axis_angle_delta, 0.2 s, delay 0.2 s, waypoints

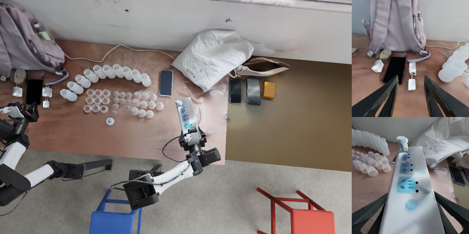R 270 -429 145, 84 23 -49, 32 -94 11, 81. L 325 406 138, 92 13 -38, 14 -99 1, 52. Camera 170 -366 1115, 16 2 -99, 10 -100 0

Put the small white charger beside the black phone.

right position: -0.2 -6.4 -0.8; rotation: 0.26 -0.01 -0.97 31.4; gripper: 5.9
left position: 0.0 0.0 0.0; rotation: 0.16 0.89 0.43 0.7; gripper: 5.3
